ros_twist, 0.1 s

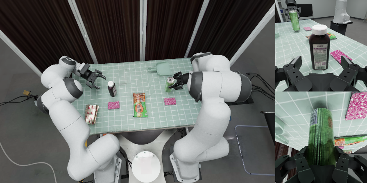R 498 -226 117, 12 80 -59, -99 16 1, 56. L 537 281 115, -46 -82 -34, -87 49 0, 85. Camera -102 48 1158, 47 -2 -88, -7 -100 -1

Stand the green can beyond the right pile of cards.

right_twist: {linear: {x: -0.002, y: 0.001, z: -0.026}, angular: {x: 0.00, y: 0.00, z: 0.00}}
right_gripper: {position: 0.015}
left_twist: {linear: {x: 0.000, y: 0.000, z: 0.000}, angular: {x: 0.00, y: 0.00, z: 0.00}}
left_gripper: {position: 0.085}
